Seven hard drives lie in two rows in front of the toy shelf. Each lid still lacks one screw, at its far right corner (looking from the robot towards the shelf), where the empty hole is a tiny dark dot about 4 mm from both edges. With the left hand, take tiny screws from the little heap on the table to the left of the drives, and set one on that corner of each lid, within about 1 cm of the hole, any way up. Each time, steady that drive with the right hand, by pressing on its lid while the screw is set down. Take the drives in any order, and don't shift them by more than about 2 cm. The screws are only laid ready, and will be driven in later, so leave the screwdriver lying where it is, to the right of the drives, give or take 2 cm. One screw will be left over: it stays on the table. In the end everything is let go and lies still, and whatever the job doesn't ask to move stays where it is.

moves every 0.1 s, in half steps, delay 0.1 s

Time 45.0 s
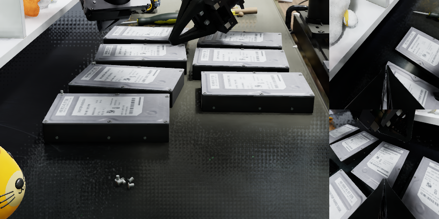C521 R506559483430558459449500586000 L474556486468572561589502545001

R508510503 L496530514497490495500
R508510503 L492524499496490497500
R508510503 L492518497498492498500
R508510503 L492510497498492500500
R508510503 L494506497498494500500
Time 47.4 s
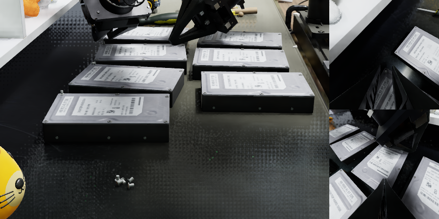C521 R506559483430558459449500586000 L474559489466573559587502549023

R511460508500500502500 L515410391509500509500
R520438513501500496500 L525442352505500507500
R507422519 L535476335502498502500
R483408520492500515500 L543488339504498503500
R469404546489498521500 L544486345505496505495
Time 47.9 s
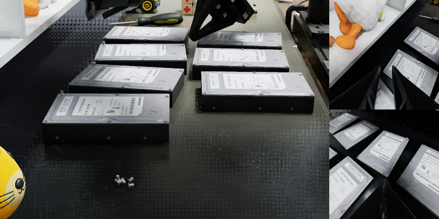C521 R514558488437568462450501586000 L474547464458569559583503555023

R466404574490496523500 L546486347505496505495
R465410584492490527500 L547486349507494505495
R468420578493484529500 L547490351507494507495
R470440562496478528500 L549492356507494509495
R470452548497476530500 L548494360507496509500
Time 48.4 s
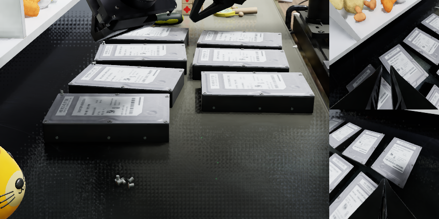C521 R515555508436568466458506591000 L480546428450568553574502567015

R469462530500476528500 L548496362506498511500
R467468519502480529500 L545498363506498513500
R466462509502482527500 L543502367505500517500
R473462506503488523500 L537506368505502519500
R473462504503490521500 L525524374503506521500
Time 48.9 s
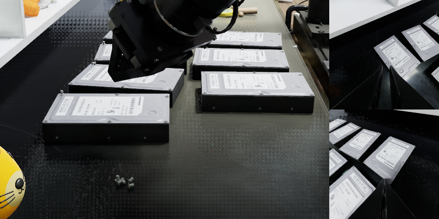C521 R515556514435565460452507587000 L488549394444568548563497578014

R473460506503494519500 L516536381498508524500
R473462506503496519500 L512548421497512522500
R472462508501496518500 L507548455497514520500
R474464508502496516500 L502536484497512518500
R479470505502498512500 L497524493498508516500
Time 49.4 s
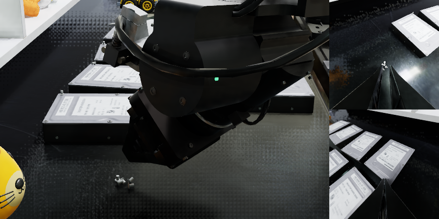C521 R514555514434562458450505586000 L492561374441565548562498578014

R483476503503498509500 L498506500500504512500
R490486502 L505500507505504509500
R496494501 L507496509507502507500
L507494509507502507500
L507494509505500507500
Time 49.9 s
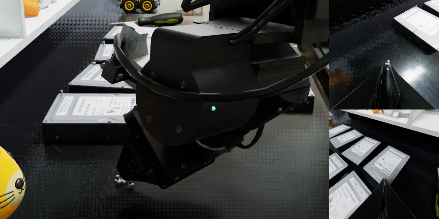C521 R512552514431559458448501586000 L491564373440564548564503577014

L507494509505500505500
L507496509506500503500
L505496507
L503496505
L503498505
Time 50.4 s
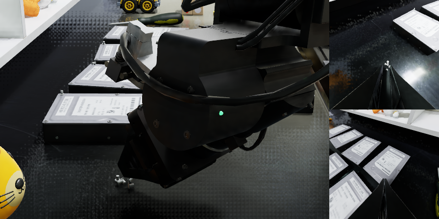C521 R512552514432559458448501586000 L491564373438562549564503577014

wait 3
L498496498
L498504498
L498510500500502500500
L498516502
L498516502
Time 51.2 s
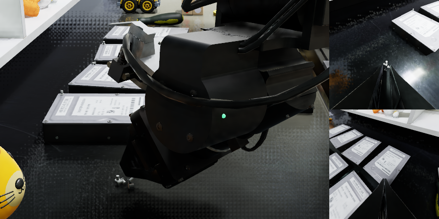C521 R512552514432559458448502586000 L492564374439561550564503576014

L500522502503502496500
L499526504505502495500
L500528502
L498520500
L496514499
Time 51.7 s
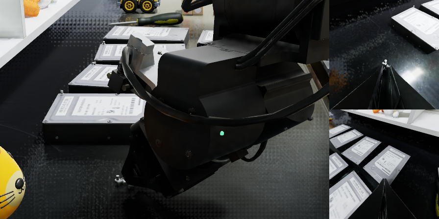C521 R512552514432559458448502586000 L492566374440562551565501576014

L496510499
L496510499
L496510499
L496510499
L496508497
L496504497
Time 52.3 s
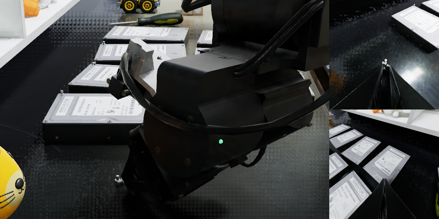C521 R512552514432560458448501586000 L492567374440561551565500576014

L497502495
L497500495
L497500495
L497500495
hold
hold
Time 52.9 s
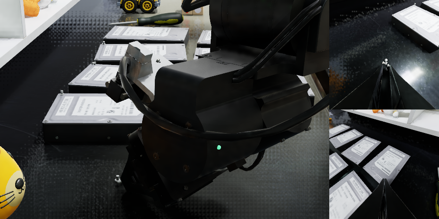C521 R512552514432560458448501586000 L492568374440561551565500576014

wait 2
L500500500500500500495
L500500500500500500495
L500500500500500500495
L500500500500500500495
L500500500500500500495
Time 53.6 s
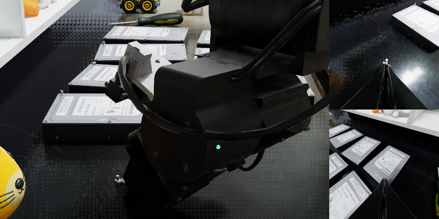C521 R512552514432560458448501586000 L492568374440561551565500576005

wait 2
L497488495495500503508
L493476493493500507500
L491466491488500510500
L488456488486500514500
L506450515493498507500
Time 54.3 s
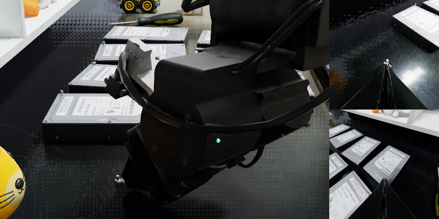C521 R512552514432560458448501586000 L491566373439561550565503576005

L525454546502498498500
L540462567509498493500
L545472574514498488500
L535486552512498490500
L519492531507498493500
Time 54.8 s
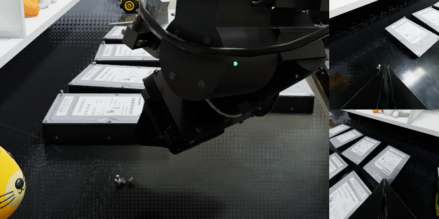C521 R512552514432560458448501586000 L494558380438561549565505576005

L513500518505498495500
L513502518505498495500
L513502518505498495500
L513500518505498495500
L510498512
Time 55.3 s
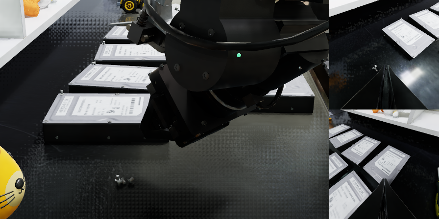C521 R512552514432560458448501586000 L496558382439562550565503576005

L505500507
L503502505
hold
hold
hold
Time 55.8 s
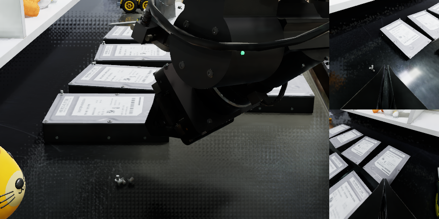C521 R512552514432560458448501586000 L497558383439562550564501577005

hold
L497478518
L495458536
L487448573
L483452601
L481470625507494493500
L480484628510488489500
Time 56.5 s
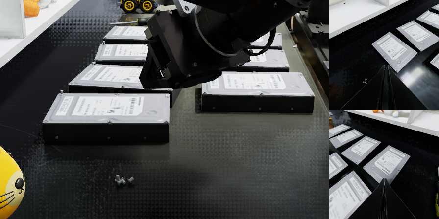C521 R512552514432560458448501586000 L494548398439560552569508572005

R496506497 L479498634511482483500
R492512497 L479506636511478479500
R488526496 L473510635507480479500
R491540493 L469514633501482478500
R501546492497502491500 L461518634495490479500
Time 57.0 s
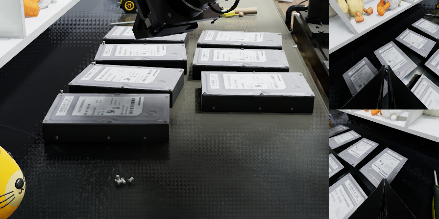C521 R508552515429557459448498586000 L492546433445560558574504567005

R513550492496502489500 L444502637492494489500
R521546493496502489500 L433488644492502497500
R524542491496502489500 L436488650492508499500
R522536491498500490500 L440492653492512499500
R519536493497500491500 L445496658490516498500
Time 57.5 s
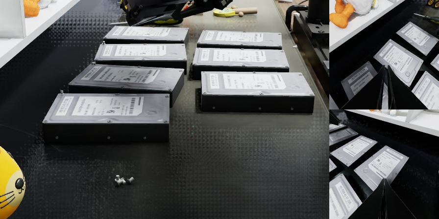C521 R507556515429557459449498586000 L487548467458568560581499558005

R519534493497500491500 L447502660490518500500
R522536491497500491500 L446504664491520503500
R524532491497500491500 L450514652493518503500
R524528491498500490500 L454526641493516503500
R522524491497500491500 L462532605495510503500
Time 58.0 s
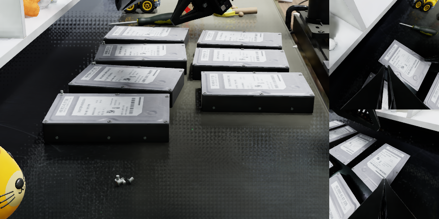C521 R507558515429557459449498586000 L481550500471573562590498544005

R519522493497500491500 L467534580495506505500
R520522491497500491500 L473524542497502506500
R520522491497500491500 L477514521497500506500
R517518495497500493500 L478506509497500506500
R511512496 L478504509499498506500
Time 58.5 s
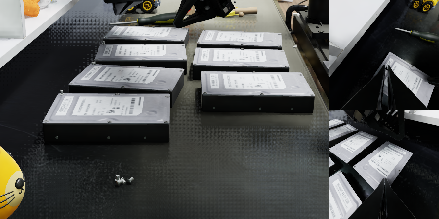C521 R508559514430558459449499586000 L479554512474574562592498540005

R511512496 L481508507499498506500
R511512496497500493500 L481510505497498506500
R510512498499500494500 L483508505
R510512498499500494500 L487502504
R510512498 L494500501
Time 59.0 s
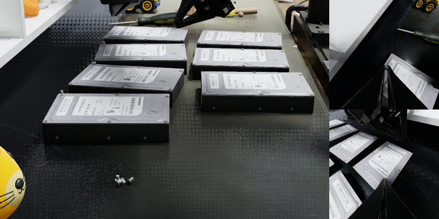C521 R508559514430558459449499586000 L477555513473574561591500541005

R510510498
R509510497
R509508497
R509508497
R509508497 L501504518
R509508497 L507508535502500500500
R509508497 L511516548
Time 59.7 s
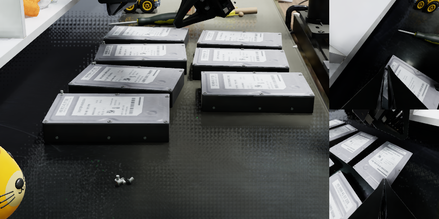C521 R508559514430558459449499586000 L475555514471574561591502541005

R509508497 L518524553
R509508497 L514526539
R509508497 L507526521
R509508497 L501522506
R509508497 L500516502
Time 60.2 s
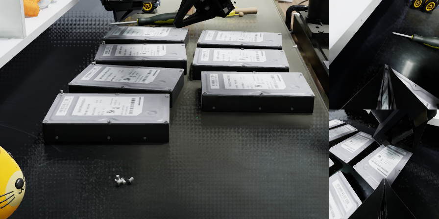C521 R508559514430558459449499586000 L478560522472574562592503539005

R509508497 L502510500
R509508497 L504508499
R509508497 L506508499
R509508497 L506508499
R509508497 L505508497
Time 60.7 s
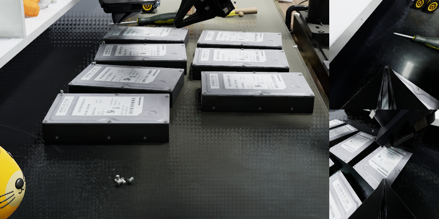C521 R508559514430558459449499586000 L477560523471573562592502540005

R509508497 L504508499
R509508497 L506508499
R509508497 L506506499
R509508497 L504506499
R509508497 L503504496
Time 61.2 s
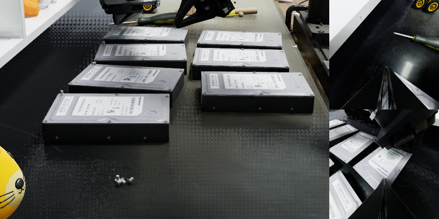C521 R508559514430558459449499586000 L477561523471573562591501541005

R509508497 L501504496
R509508497 L501504496
R509508497 L501504496
R509508497 L501504496
R509508497 L501504496
R509508497
R509508497
R509508497
R509508497
R509508497 L500498500500502500519
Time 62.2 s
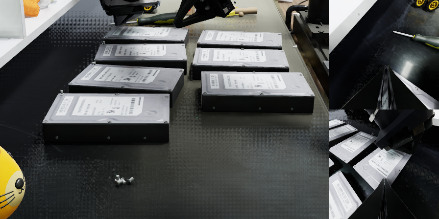C521 R508559514430558459449499586000 L478562523472574561591501541005

R509508497 L498498498500500500519
R509508497 L500498500500502500511
R509508497
R509508497 L498478502502502502500
R509508497 L497456504505502505500
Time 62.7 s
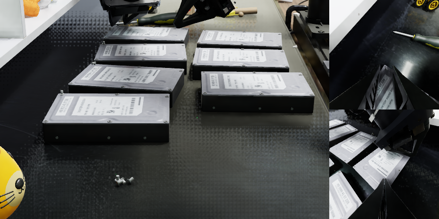C521 R508559514430558459449499586000 L478562523472574561591501541024

R507508497 L495434509511502508500
R509508497 L490412515515502510500
R502496498500500502500 L495398477515502510500
R498484500503500507500 L499384441515502510500
R516462504500500500500 L502388393515500510500
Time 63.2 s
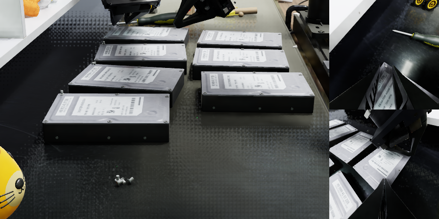C521 R508559514430558459449499586000 L479560520472574561591501540024

R529440510499500496500 L500406366514500512500
R523424481502490502500 L507432349511488510500
R505414452508480515500 L514450346509478509500
R504408410511464520500 L515454349509466509500
R516416381512456516500 L512456346511458510500
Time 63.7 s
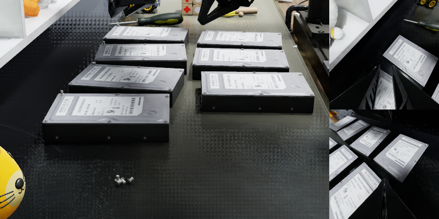C521 R520556507442566452443509582000 L481551489464571560587502549024

R526430368512450512500 L506458341511446510495
R527440366511450510500 L503464337509438509495
R528448361511448508500 L503468337509434509495
R530454355511448506500 L501470334508430511495
R531464349511450508500 L500472332508428513495
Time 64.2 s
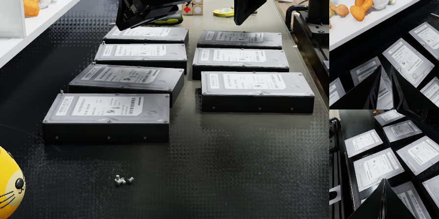C521 R534551477471573438412506547000 L485548455444569546565502576018

R530466343509450509500 L500476330508426513500
R523474354502460512500 L502480328506426513500
R515484365498468512500 L506484327504428513500
R506488398496480512500 L510488328502432510500
R496486420492488511500 L512494328502438510500
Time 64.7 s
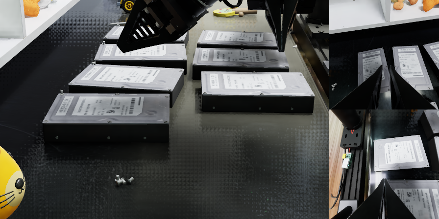C521 R547556451497581441401505513000 L487547418425564516522503597014

R484472443488496510500 L513502334503444509500
R476462456486500510500 L517510339501452508500
R473456464486502510500 L513534362501472508500
R475454464486502510500 L512558384499488506500
R475454464486502510500 L512574437
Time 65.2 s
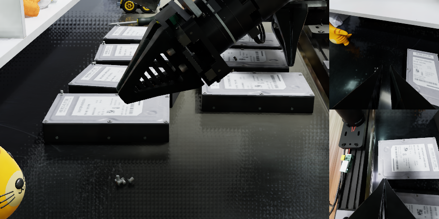C521 R548558447499582443401505509000 L490551380421559483480502598014

R477456466486500510500 L509566481500512498500
R482466475489500508500 L501542504500514502500
R488478486491500505500 L499532506500510502500
R493484491495500503500 L499516506500506502500
R495488495 L499504504
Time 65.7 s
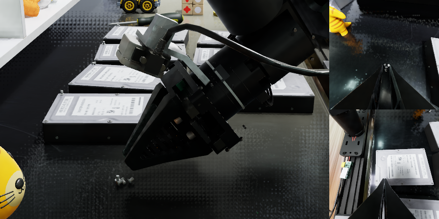C521 R546554444496579439400502509000 L491564375422561485482502598014

R496490497 L498492502
R498496500 L494490499
L494490499
L496490499
L498494500
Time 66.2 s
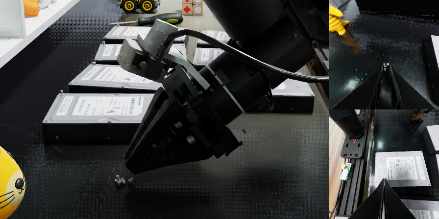C521 R546553443495579439400502509000 L491565375422561485483501598014

L498494500
L498494498
L498494498
L498494500
hold
hold
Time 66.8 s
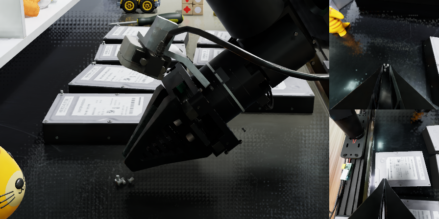C521 R546553443495579438400502509000 L491564375421560485483502599014

hold
hold
L498508498
L498514498500500498500
L498522498
L502524498503500494500
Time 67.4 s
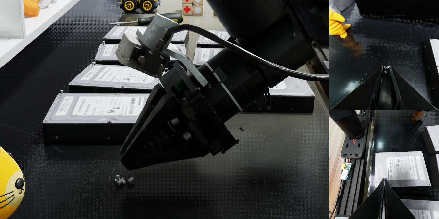C521 R546553443495579438400502509000 L490563374420558485483502599014

L502524498503500494500
L502524498503500494500
L502524500503500494500
L502518500
L500510500
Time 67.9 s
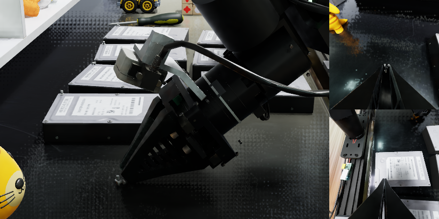C521 R546553443495579438400501509000 L490567374422560486483501599014

L500508500
L500508500
L500506500
hold
hold
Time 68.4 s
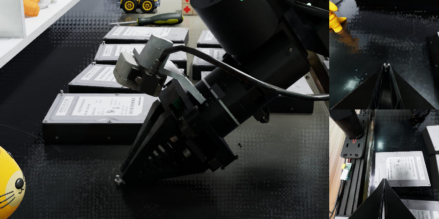C521 R546553443495579438400501509000 L491568374422561486483501599014

hold
L500502500500500498495
L500502500500500498495
L500502500500500498495
L500502500500500498495
L500502500500500498495
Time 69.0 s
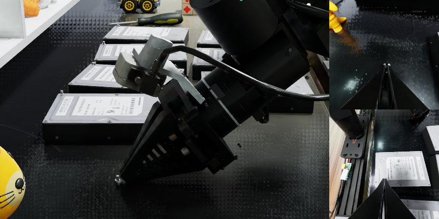C521 R546553443495579438400501509000 L490568374422561486483501599005

hold
hold
hold
L498488498497500504508
L493474495495500509500
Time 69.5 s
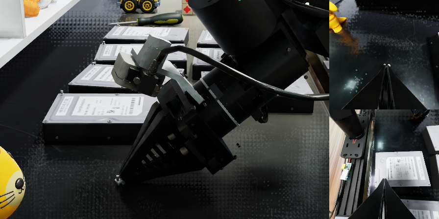C521 R546553443495579438400501509000 L490568374422561486483501599004

L489462494494500513500
L485452492491500517500
L494452511494500513500
L507460531497500506500
L515460547500498500500
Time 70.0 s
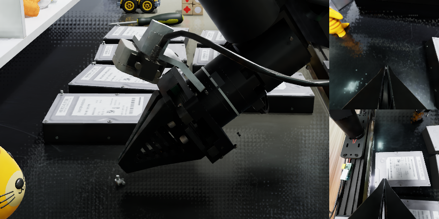C521 R546553443495579438400501509000 L490564375421559486484502599004

L522464554503496496500
L520466543502492500500
L512466530501490504500
L504476511501488506500
L498482498501488508500
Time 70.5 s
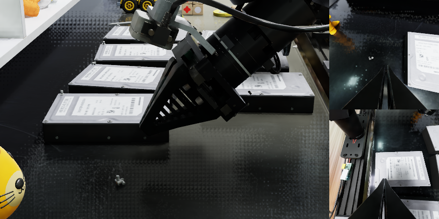C521 R546553443495579438400501509000 L495560387425565490488501599004

L495486493499490508500
L495486495499494508500
L494486497499496508500
L494486497501496508500
L496490497501496506500
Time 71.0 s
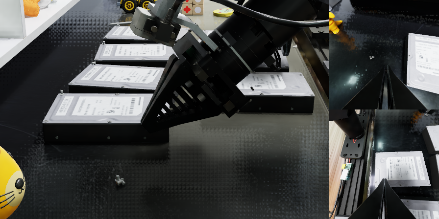C521 R546553443495579438400501509000 L495559386424564487484501599004

L498494500
hold
hold
hold
hold
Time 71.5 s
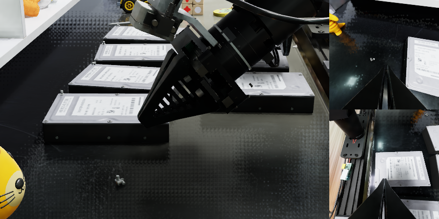C521 R546553443495579438400501509000 L494558386423562486483501598004

hold
L504490511500512500500
L507478519500522498500
L512460538498546498500
L508438554498566500500
L498424568499584508500
L496424580498596514500
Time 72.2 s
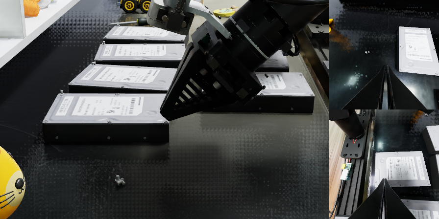C521 R546553443495579438400501509000 L500556391428569501501499600004

R500506490 L503444587498602512500
R499514478 L507454588498604512500
R498526473 L507458584500604514500
R503542478 L508462580500604516500
R505542491505502497500 L506462578501602520500
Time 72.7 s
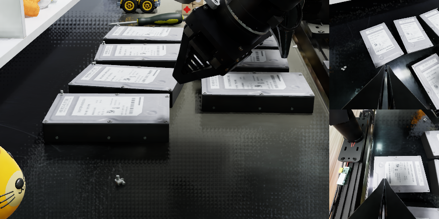C521 R544554439494577437400500509000 L504552407445572542555494583004

R506538499505502497500 L505464576501600522500
R507534505505502495500 L506470578503600523500
R511540510507502495500 L507476576503600523500
R512542514509502493500 L509484576505598523500
R516546517509502493500 L509490576505596523500
